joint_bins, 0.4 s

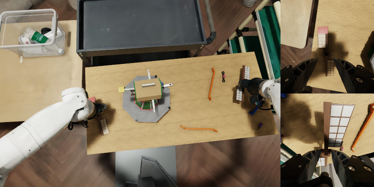R joints -5 -32 -31 -52 -59 -37 3, 535 -514 74, 40 -5 -92, 30 95 8, 24. L joints -5 -40 33 -93 -163 28 57, 409 241 71, 0 0 -100, 26 -97 0, 44. Camera 308 22 861, 24 -1 -97, -4 -100 0

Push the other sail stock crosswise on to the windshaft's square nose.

140 123 141 118 198 95 194 0 128 128 128 128 128 128 128 153
